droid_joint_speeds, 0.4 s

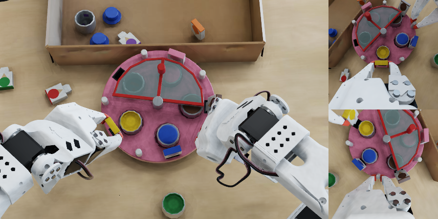R joints -46 -36 41 57 -66, 151 -71 46, 34 24 -91, 86 -47 20, 8. L joints 41 -42 49 42 -103, 148 46 61, 47 -45 -76, -82 -55 -18, 21. Camera -120 -2 700, 42 -3 -91, -4 -100 1

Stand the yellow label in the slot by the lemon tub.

[0.00, 0.00, 0.00, 0.00, 0.00, 1.00, -0.03, 0.02, -0.03, 0.00, 0.02, 0.92]
